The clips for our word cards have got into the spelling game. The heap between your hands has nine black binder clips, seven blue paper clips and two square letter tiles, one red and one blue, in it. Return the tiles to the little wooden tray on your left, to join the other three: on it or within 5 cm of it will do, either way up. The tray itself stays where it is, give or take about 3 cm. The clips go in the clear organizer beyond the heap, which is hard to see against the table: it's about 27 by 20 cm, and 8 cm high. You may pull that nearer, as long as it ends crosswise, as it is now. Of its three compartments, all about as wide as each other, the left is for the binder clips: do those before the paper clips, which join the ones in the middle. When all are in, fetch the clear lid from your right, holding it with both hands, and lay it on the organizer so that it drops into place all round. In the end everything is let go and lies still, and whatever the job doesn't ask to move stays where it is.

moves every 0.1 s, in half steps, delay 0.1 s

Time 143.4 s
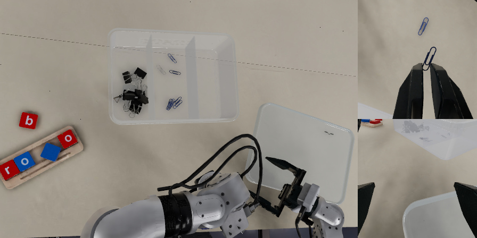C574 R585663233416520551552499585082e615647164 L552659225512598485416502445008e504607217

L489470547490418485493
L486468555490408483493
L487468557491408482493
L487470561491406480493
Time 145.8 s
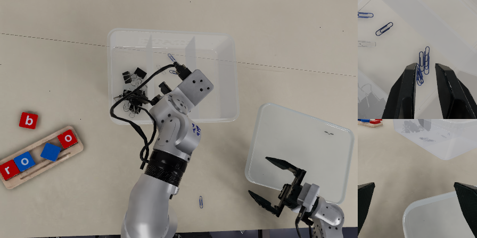C574 R585663233416520551552499585082e615647164 L542666274537587534569499428019e518617219

hold
hold
hold
hold
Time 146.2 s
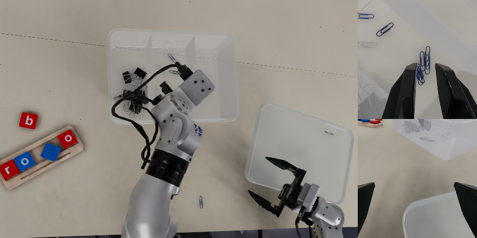C574 R585663233416520551552499585082e615647164 L542666274535587534569500427019e517617219

hold
L502476495
L505452491
L508422474512500483500
L510406460521500470500
L523414432524532467500
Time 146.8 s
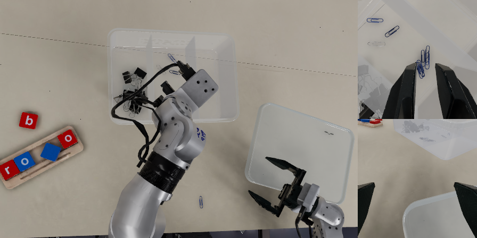C574 R585663233416520551552499585082e615647164 L539656271538583540570502429019e509617217

L541428414523562469500
L537464414514582482500
L541488414506594493500
L531506421500594504500
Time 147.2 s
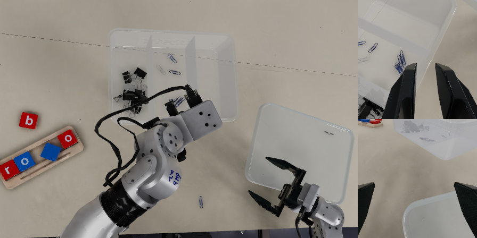C574 R585663233416520551552499585082e615647164 L545648257562575525534503406019e496618213

L520512426500592509500
L517516428501592511500
L514518431502590514500
L513522430506588517500
